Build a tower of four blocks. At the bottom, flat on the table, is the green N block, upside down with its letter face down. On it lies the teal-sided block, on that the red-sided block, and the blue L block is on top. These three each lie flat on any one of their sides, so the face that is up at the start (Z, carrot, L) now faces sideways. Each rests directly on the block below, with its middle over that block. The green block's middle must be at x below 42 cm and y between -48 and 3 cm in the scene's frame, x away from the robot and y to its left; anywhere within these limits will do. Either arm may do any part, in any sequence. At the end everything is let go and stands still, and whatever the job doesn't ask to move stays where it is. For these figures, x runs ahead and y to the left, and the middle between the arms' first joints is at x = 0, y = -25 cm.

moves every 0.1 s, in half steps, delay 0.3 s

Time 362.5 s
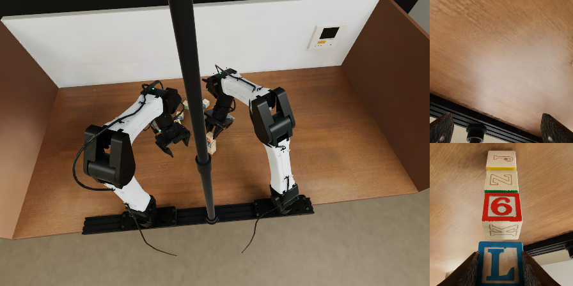C558 R493686370468586460577499437030 L462684353518596480573501568070

R502500502500500498540
R502500502500500498540
R500498502500500498523
hold
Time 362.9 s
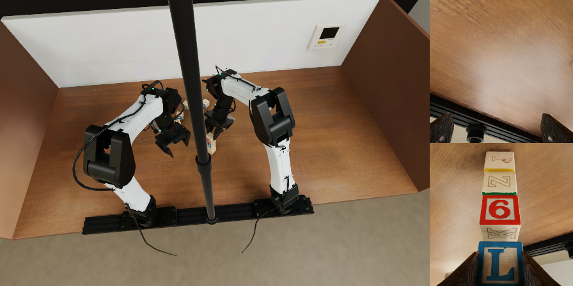C558 R493686370469586460577499437038 L462684353518596480573501568070

R500498504
R500496504
R500496504
R498490504
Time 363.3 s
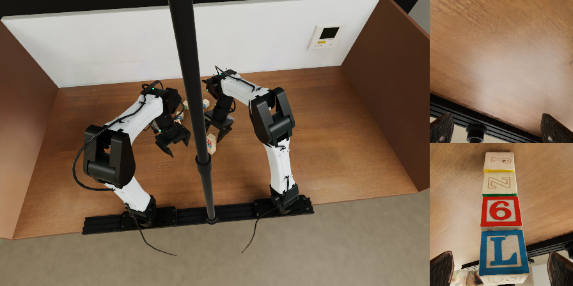C558 R493687370469586460577499437069 L462684353518596480573501568070

R498484504
R498466500504498498500
R496452496504496498500
R510448499517490491500
R522448503529484484500
R534458502535478480500
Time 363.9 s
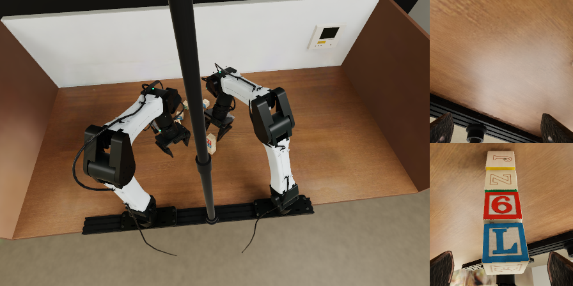C558 R493684370470587460577498437069 L462684353518596480573501568070

R538458504541476480500
R534462502533480486500
R528470498523486489500
R518482493512490495500
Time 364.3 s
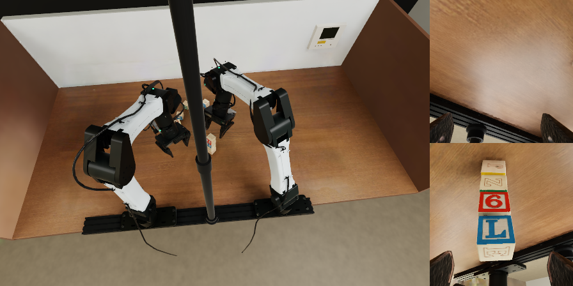C558 R496680371479592467581497441069 L462684353518596480573501568070

R511486489508492496500
R507486486506494500500
R505484486506494500500
R505484484504494500500
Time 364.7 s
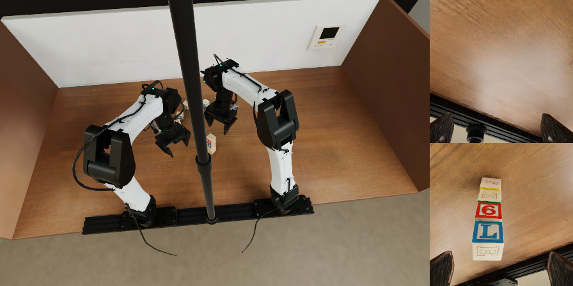C558 R500678373486596475584498445069 L462684353518596480573501568070

R503482486504494502500
R501486488504496502500
R501492490
R500498494
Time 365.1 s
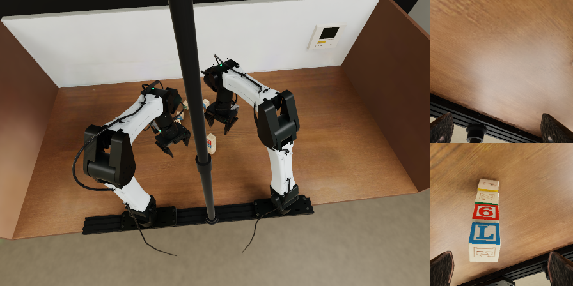C558 R500678372487596476584498446069 L462684353518596480573501568070

hold
hold
hold
hold
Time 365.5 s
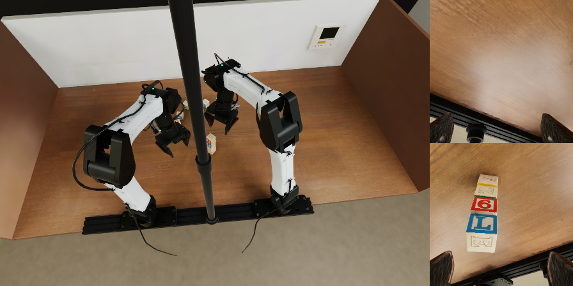C558 R500676371486596477585500447069 L462684353518596480573501568070

hold
hold
hold
hold
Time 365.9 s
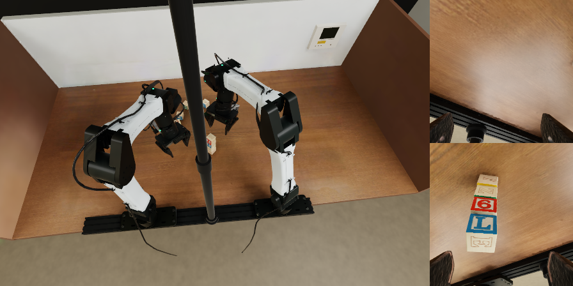C558 R500676371486596477585500447069 L462684353518596480573501568070

hold
hold
hold
hold
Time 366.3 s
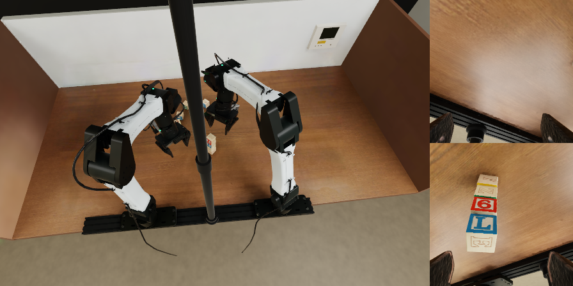C558 R500676371486596477585500447069 L462684353518596480573501568070

hold
hold
hold
hold
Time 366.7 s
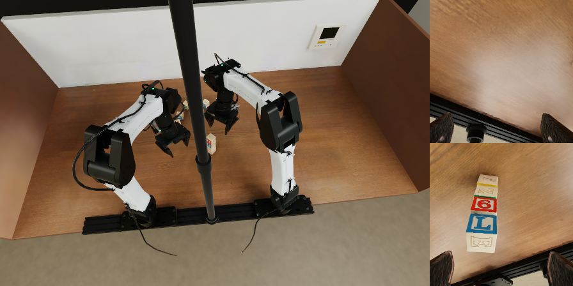C558 R500676371486596477585500447069 L462684353518596480573501568070

done
